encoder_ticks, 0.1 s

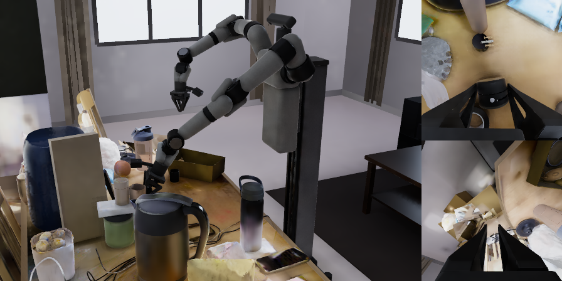R joints -64 92 -74 -104 -28 -40 -52, 306 -384 212, 0 1 -100, 66 75 1, 21. L joints -54 -7 -85 -18 95 22 8, 586 76 36, 49 -8 -87, -17 -99 0, 59. Camera 913 1703 845, -32 -88 -34, -94 34 0
1322,3090,1211,865,1732,1590,1456,21,1428,1967,1082,1840,3132,2296,2137,59

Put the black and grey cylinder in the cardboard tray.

1322,3090,1211,865,1732,1590,1456,21,1429,1966,1082,1840,3132,2296,2137,17
